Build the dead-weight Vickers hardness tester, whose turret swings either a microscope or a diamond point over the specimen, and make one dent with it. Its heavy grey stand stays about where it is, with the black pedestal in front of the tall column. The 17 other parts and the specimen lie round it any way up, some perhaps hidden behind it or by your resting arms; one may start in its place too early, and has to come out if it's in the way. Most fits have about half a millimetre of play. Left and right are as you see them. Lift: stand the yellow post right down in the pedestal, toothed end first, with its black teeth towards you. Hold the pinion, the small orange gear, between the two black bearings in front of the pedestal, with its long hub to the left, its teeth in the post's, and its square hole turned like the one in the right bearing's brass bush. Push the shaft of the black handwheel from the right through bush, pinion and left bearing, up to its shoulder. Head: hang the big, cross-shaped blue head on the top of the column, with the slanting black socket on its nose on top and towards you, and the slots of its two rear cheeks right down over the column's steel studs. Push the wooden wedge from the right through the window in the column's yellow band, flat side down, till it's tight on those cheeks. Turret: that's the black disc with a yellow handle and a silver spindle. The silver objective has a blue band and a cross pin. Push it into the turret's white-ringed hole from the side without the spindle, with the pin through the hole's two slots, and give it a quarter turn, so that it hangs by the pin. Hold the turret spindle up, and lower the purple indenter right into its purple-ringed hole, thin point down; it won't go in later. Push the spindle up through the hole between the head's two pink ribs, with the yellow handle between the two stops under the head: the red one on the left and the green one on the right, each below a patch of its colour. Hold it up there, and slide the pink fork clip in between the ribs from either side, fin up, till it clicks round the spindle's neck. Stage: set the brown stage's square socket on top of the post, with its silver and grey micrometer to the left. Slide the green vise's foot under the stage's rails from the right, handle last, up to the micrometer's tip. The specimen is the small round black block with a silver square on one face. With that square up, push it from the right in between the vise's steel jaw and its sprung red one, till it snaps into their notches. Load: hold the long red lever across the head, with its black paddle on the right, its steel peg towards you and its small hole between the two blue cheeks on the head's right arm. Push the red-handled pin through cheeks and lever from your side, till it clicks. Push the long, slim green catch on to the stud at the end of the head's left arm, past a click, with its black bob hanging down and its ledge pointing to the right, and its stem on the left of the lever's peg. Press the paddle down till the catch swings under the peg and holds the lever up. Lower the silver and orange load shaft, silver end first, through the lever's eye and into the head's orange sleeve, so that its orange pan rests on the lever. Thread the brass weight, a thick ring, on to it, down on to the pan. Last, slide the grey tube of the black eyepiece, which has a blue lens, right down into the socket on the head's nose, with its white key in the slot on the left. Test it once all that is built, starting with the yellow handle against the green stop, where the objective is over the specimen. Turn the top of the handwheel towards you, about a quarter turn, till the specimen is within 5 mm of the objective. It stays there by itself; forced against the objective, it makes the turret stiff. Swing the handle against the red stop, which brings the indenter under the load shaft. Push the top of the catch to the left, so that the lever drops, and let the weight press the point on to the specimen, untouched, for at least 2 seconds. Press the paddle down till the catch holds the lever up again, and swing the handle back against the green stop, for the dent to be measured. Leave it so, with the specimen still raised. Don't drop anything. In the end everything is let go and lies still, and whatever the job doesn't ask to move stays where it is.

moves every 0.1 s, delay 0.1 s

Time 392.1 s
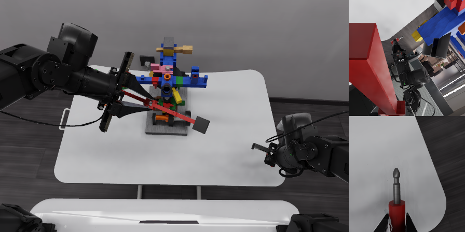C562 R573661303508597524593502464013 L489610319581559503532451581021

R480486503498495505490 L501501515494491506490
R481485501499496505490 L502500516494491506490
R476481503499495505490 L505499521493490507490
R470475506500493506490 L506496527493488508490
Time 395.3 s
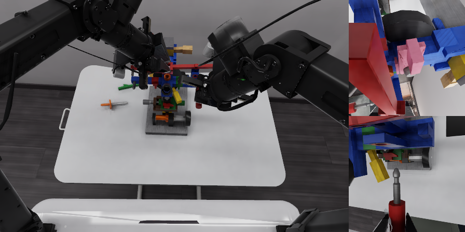C562 R514614322466590528593536496013 L497609343559579518501478597021

R495496507
R495497506
R496497504500498502490
R498497502
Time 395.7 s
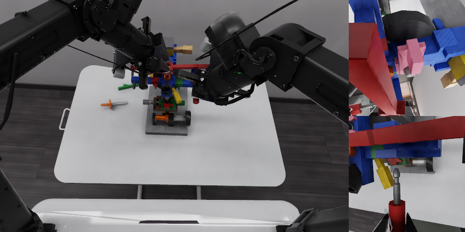C562 R513614325465590528593537496013 L497609343559579518501478597021

R498498501
R498498501
R498498501
R498498500
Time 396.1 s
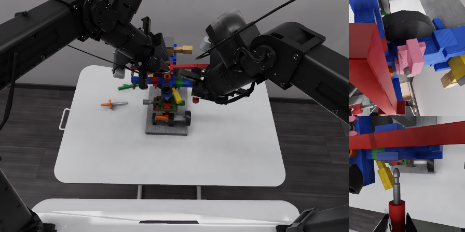C562 R513613325465589527593538497013 L497609343559579518501478597021

R499498500
hold
hold
hold
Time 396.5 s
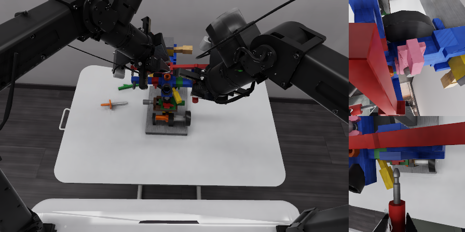C562 R512613325464589527592538497013 L497609343559579518501478597021

hold
L500501500
L500503500
L500505500
L500503499
L501502498
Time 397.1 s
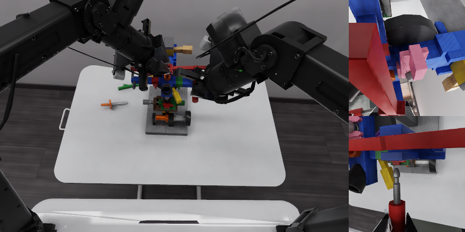C562 R512613325464589527592538498013 L497610343559579517501478598021

L501501497499500500490
L501501496498500500490
L500502496493500501490
L500502496488501501490
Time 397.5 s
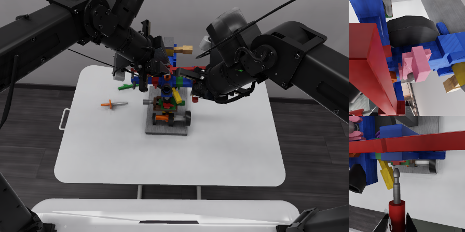C562 R512613325464589527592538498013 L497610342558579517500479598021

L501504496485502500490
L500506495484502500490
L501506495487502500490
L500507496490502501490
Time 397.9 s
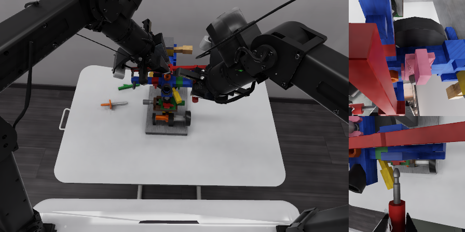C562 R512613325464589527592538498013 L497610343559581504501495600021

L500508496493501501490
L499510496496501501490
L499512496497501502490
L499514497497501502490
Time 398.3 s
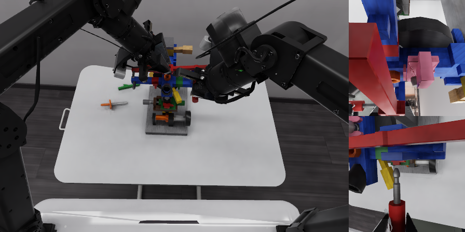C562 R512613325464589527592538498013 L498611343561580500501499600021

L498513497498500503490
L497512497498500504490
L496511497498500505490
L496511497498500505490
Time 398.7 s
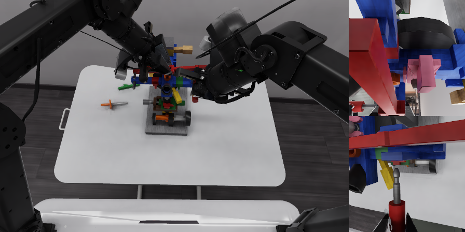C562 R512613325464589527592538498013 L498611343562579500502499600021

L496511497498500505490
L496511497498500505490
L496510497498500504490
L496509498498500504490
L497507498498500503490
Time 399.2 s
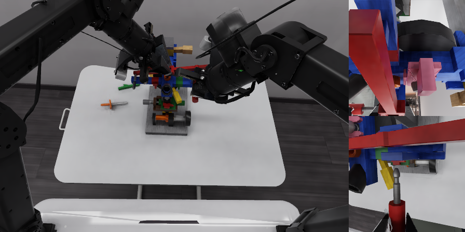C562 R512613325464589527592538498013 L498612342560580500502499600021

L497505498
L497503499
L497503499
L498503499
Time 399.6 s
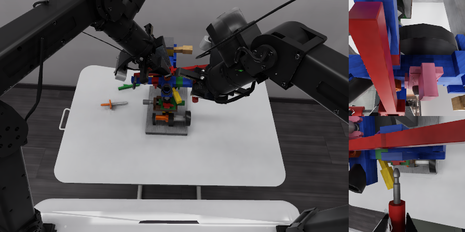C562 R512613325464589527592538498013 L498613342560580499502500600021

L498503499
L498502499
L498502499
L498502499
L498502500
L498502499
L498502499
L499502500
L499502500
L499502499
L499499500
L500496500500500500490
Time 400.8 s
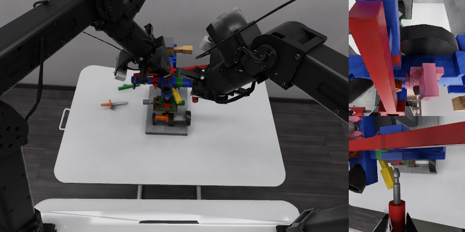C562 R512613325464589527592538498013 L498613342559581499502500600021

L500492501507499503490
L505484503514499503490
L508477505519499503490
L510473505520499501490
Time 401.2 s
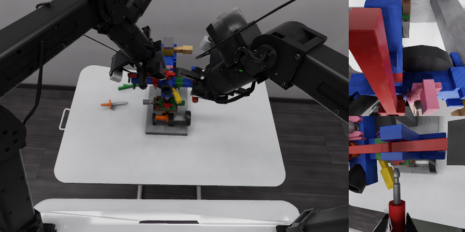C562 R512613325464589527592538498013 L494615342547588506500493600021

L510474505515500498490
L511475504509501494490
L511476503505501491490
L511476503505501491490
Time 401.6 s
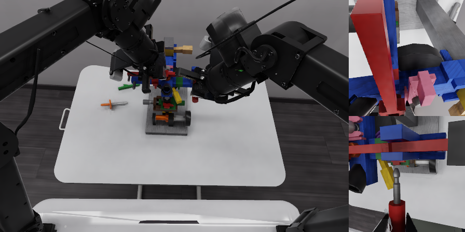C562 R512613325464589527592538498013 L494615342540590516501483599022

L511476503505501491490
L511476503505501491490
L511477503505501491490
L510479504504501491490
L510482503504502492490
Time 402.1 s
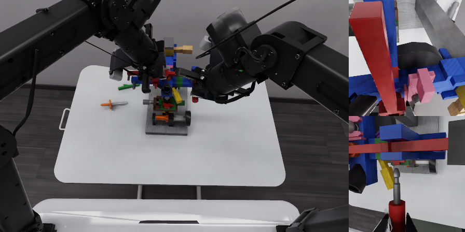C562 R512613325464589527592538498013 L494614342541590517500481598022

L510487503502502493490
L510491503501501494490
L509495503501501495490
L507498504501500496490
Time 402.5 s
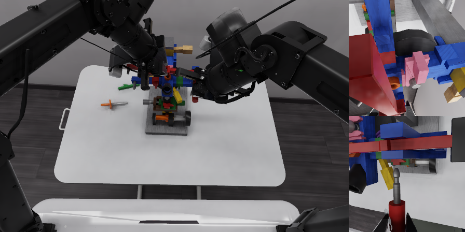C562 R512613325464589527592538498013 L495610342545588518501480598022

L506499504
L501502504
L489513501499498507490
L486518495495498509490
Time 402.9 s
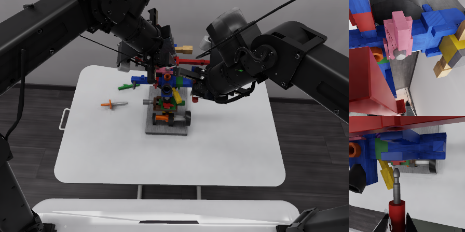C562 R512613325464589527592538498013 L499605344552582522499474597022

L491515494496500507490
L494511496497500504490
L496508497498500503490
L497507497498500503490
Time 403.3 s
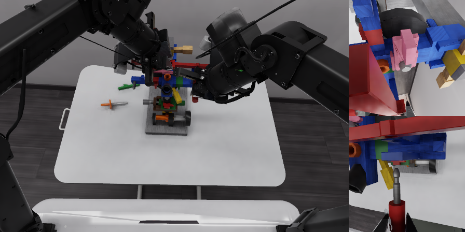C562 R512613325464589527592538498013 L498607344550584521499477597022

L497506497498500503490
L497506498498500503490
L497505498499501499490
L497505498499502495490
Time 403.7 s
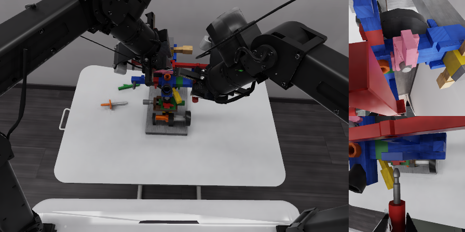C562 R512613325464589527592538498013 L498607344550584520499477597022

L498503498499503492490
L501497500501503489490
L503494501502503488490
L507487503503504485490
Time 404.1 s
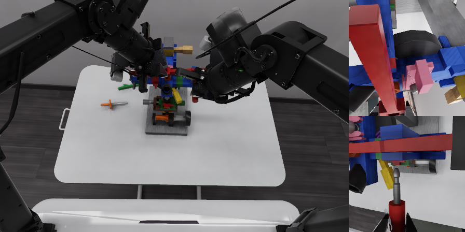C562 R512613325464589527592538498013 L495614342554583516500481598022

L510484502504504487490
L510484502504503490490
L510485500504502492490
L510485499503502493490
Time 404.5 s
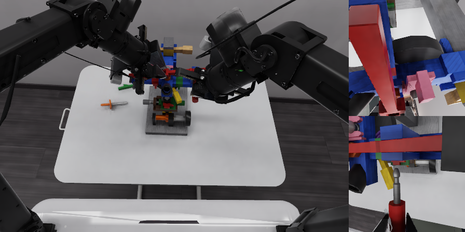C562 R512613325464589527592538498013 L495614342559579516500480598022

L510486498502502493490
L509487497500502493490
L509487497495503493490
L509487497490503494490
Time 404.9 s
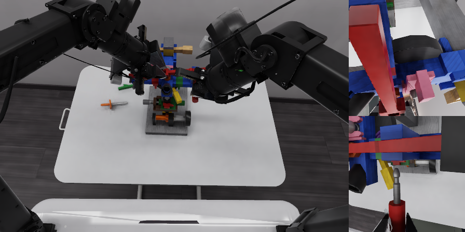C562 R512613325464589527592538498013 L495614342559580515500482598022

L510489496487504493490
L509490496487503494490
L508490497490503494490
L508491498493502494490
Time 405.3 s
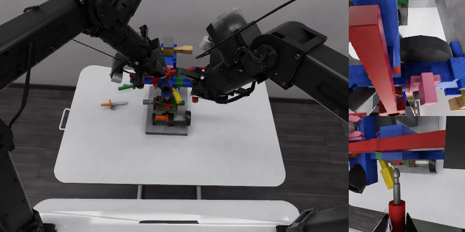C562 R512613325464589527592538498013 L495614342559581503501496600022

L508491499496502494490
L508491499498501494490
L508491499499501494490
L508491499499501494490
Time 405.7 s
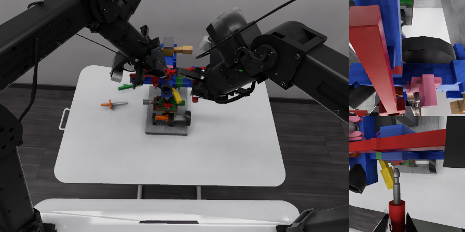C562 R512613325464589527592538498013 L495614342559580499502500600022

L508491499500501494490
L508491499500501494490
L507491499500501494490
L506492499500501495490
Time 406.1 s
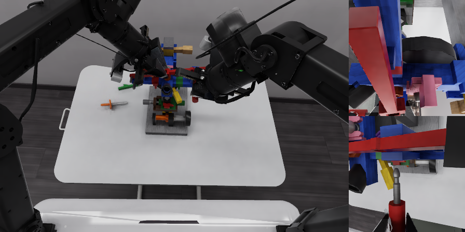C562 R512613325464589527592538498013 L495613342560580499502500600022

L506492499500501496490
L506493499500501496490
L506493499500501496490
L505493499500501496490
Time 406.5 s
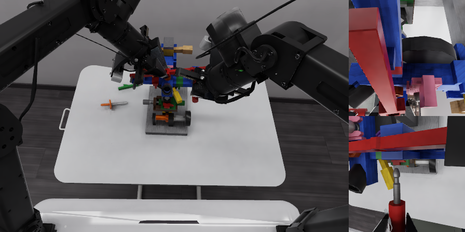C562 R512613325464589527592538498013 L495613342561579498501501600022

L505494499501501497490
L505494499501501497490
L504496500
L491507504502498506490
